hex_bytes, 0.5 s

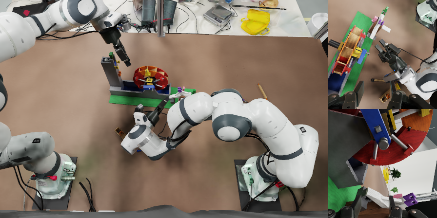R 30 976 532, 54 13 83, 25 -97 -1, 47. L -152 724 603, 41 85 -32, 23 -44 -87, 48. Camera 1092, 2 90 45, 100 -2 0

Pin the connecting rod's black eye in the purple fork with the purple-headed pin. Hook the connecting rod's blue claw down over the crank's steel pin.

77D90E70A8A47EB84476C657950A9D9536089E674E
